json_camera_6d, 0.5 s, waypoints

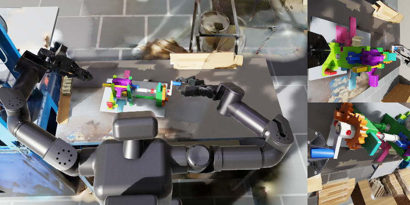R 125 -98 1382, -58 -21 79, 6 -97 -21, 19. L -329 -128 1376, 82 36 45, -9 85 -52, 0. Camera 1276, 0 -52 -85
{"right": {"position": [0.125, -0.098, 1.382], "rotation": [-0.811, 0.074, -0.581, 0.064, -0.975, -0.214], "gripper": 0.019}, "left": {"position": [-0.329, -0.128, 1.376], "rotation": [0.568, -0.383, -0.728, -0.094, 0.849, -0.520], "gripper": 0.000}}

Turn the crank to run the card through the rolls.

{"right": {"position": [0.121, -0.101, 1.354], "rotation": [-0.807, 0.084, -0.585, 0.067, -0.971, -0.231], "gripper": 0.005}, "left": {"position": [-0.329, -0.127, 1.376], "rotation": [0.568, -0.383, -0.729, -0.094, 0.849, -0.520], "gripper": 0.000}}
